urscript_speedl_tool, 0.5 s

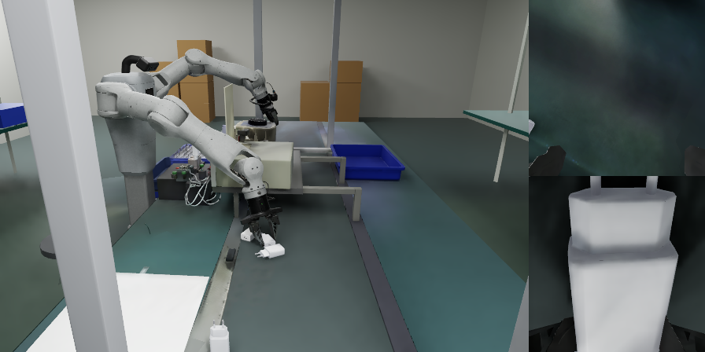R 12 613 1107, 26 93 -26, 89 -12 43, 40. L 53 372 2019, 41 89 18, 40 0 -92, 67. Camera 624, 0 32 95, 100 1 0

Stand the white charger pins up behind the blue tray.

speedl(in_tool([-0.018, 0.007, -0.053, -0.01, 0.00, 0.01]), a=5) # right
rq_move(255) # right
speedl(in_tool([0.019, 0.014, -0.047, -0.03, 0.08, -0.02]), a=5) # left
rq_move(50) # left
